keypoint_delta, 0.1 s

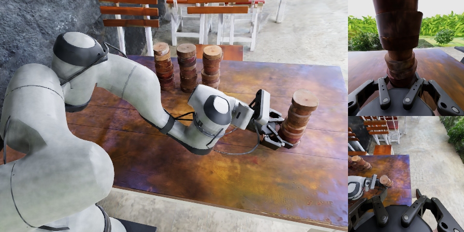R 440 305 354, 13 87 48, 97 -1 -25, 88. L 314 690 474, 88 41 -25, -28 1 -96, 75. Camera 707, -8 75 65, 100 10 0

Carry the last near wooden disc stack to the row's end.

L509507501513498540489499462
